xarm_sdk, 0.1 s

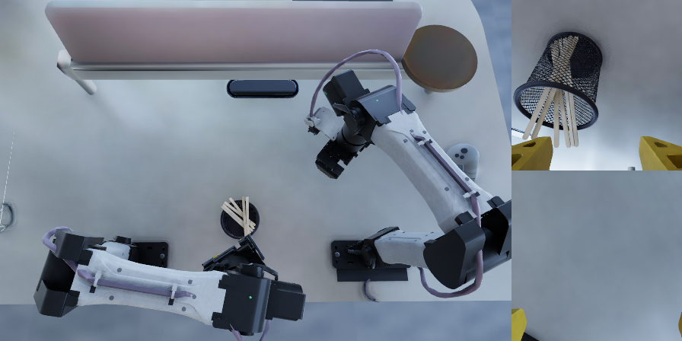R 237 -217 133, 4 -6 -100, 76 -64 7, 93. L 7 37 156, 38 11 -92, -52 85 -11, 51. Camera 2 -2 846, 26 -2 -97, -1 -100 1
right.set_servo_cartesian([237.3, -217.3, 133.0, 176.1, 1.0, 49.9])
right.set_gripper_position(843)
left.set_servo_cartesian([6.8, 36.8, 156.3, -173.2, 22.2, -145.7])
left.set_gripper_position(464)

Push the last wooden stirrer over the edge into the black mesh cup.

right.set_servo_cartesian([240.1, -219.2, 140.9, 175.1, 0.3, 49.9])
right.set_gripper_position(848)
left.set_servo_cartesian([6.6, 36.2, 165.0, -171.5, 21.4, -145.6])
left.set_gripper_position(469)
